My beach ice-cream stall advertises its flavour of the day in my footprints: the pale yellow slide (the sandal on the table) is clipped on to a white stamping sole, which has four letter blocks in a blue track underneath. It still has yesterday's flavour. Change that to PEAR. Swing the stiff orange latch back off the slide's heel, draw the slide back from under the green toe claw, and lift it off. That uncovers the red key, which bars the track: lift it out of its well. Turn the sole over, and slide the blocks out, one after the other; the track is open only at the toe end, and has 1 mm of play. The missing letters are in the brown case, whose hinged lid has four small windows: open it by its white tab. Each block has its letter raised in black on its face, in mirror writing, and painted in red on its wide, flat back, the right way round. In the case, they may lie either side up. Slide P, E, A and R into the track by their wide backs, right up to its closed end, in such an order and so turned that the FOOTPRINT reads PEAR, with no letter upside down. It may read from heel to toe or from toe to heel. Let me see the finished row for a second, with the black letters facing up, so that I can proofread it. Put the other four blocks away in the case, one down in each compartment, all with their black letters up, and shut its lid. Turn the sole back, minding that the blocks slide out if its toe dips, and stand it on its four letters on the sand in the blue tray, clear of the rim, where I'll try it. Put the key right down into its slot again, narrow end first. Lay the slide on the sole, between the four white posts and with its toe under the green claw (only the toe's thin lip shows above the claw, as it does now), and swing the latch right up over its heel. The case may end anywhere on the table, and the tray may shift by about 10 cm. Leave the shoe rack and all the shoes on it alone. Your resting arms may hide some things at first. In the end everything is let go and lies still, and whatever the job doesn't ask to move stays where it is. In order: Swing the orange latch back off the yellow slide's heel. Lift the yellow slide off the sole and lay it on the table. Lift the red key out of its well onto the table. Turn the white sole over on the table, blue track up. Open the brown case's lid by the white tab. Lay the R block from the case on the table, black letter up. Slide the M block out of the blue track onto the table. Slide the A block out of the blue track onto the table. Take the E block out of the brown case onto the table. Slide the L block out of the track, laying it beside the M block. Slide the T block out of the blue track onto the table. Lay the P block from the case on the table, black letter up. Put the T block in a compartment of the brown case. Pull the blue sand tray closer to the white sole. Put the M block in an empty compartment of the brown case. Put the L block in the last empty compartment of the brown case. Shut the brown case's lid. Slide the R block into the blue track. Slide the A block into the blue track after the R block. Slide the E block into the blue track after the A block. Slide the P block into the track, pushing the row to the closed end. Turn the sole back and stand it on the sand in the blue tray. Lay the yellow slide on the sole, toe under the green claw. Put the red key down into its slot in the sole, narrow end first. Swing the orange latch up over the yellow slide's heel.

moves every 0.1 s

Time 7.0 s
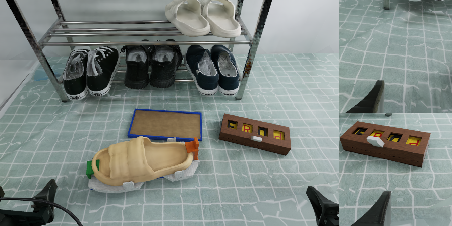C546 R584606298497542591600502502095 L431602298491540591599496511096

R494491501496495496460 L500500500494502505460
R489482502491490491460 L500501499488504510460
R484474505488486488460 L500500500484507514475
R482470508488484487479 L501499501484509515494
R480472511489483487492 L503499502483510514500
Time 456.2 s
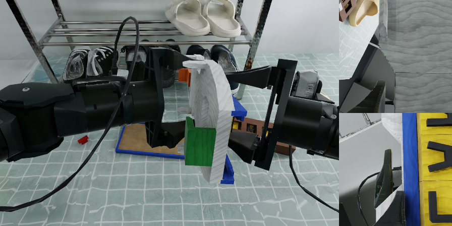C546 R516555307414518547494590456074 L514559318587524544504409541094

hold
hold
hold
L500501499500501500460
L500500499500501500460
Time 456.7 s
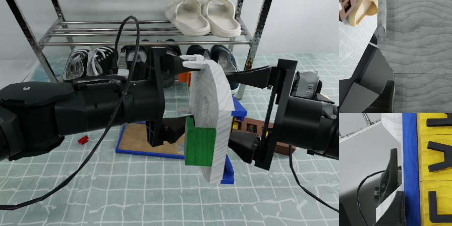C546 R517555307414518547494590456074 L514559318587524543504409541078

L500500499500501500471
L500500499500501500476
L501500499500501500476
L500500499500501500476
hold
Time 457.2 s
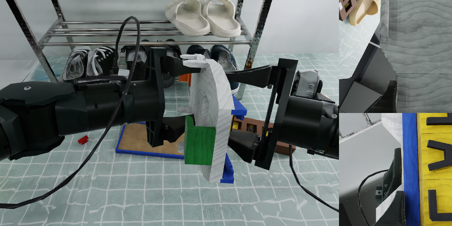C546 R517555307414518547494590456074 L514559318587524543504409542076

hold
hold
hold
R500501500500499500520
R500500500500499500520
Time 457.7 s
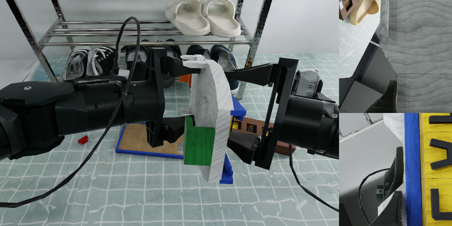C546 R516554307413517547494590457085 L514560317587524542505409542076

R499501499500499500515
R499506500 L500496500
R500506501 L500496501
R500506501 L499497501
R500505501 L499497502
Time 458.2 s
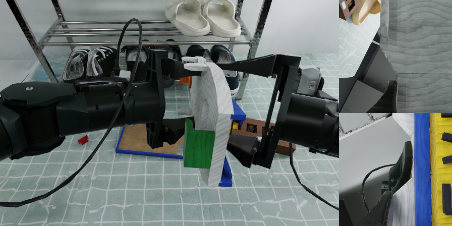C546 R516553307413516547494590458093 L514560317587525542506409542076

R500505501 L499497501
R500505501 L499497501
R509504497499500498500 L499497501
R519504494 L500497501
R528512499500500491500 L500497500
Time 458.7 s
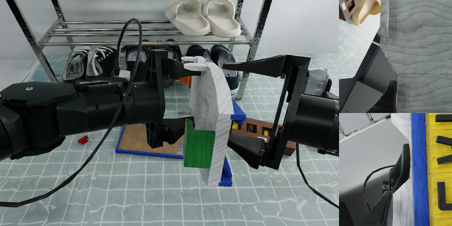C546 R520553307413517547494590456093 L514560317587525542506409541076

R532520506501499486500 L500498500
R528522509501499485500 L500497500
R528522510501498484500 L493496496501501500490
R530523513501498482500 L486494492503503502490
R528522513502498483500 L484494490503504503490
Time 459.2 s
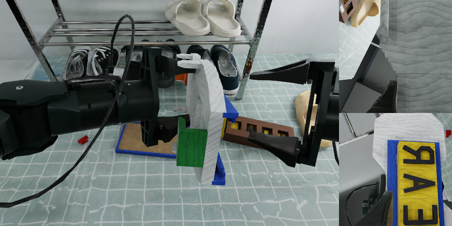C546 R533560310418532547512590459093 L511559317587524543506408540076

R529525514502498482500 L494498492506508506490
R531527515502498481500 L505502497508511509490
R530524515501499482500 L510502500509511509490
R531525515501499482500 L511503503510511510490
R533526516501499481500 L510506505510511510490
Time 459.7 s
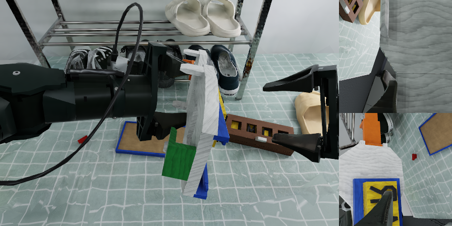C546 R545569315426549546533586460093 L513558316589529534520406528076

R531524516501498483500 L509506505510510510490
R532525516501498482500 L508508505510511510490
R534526517502499481500 L508509506510511511490
R532524516502499482500 L507509506509510510490
R534525517501499482500 L506510506509511511490
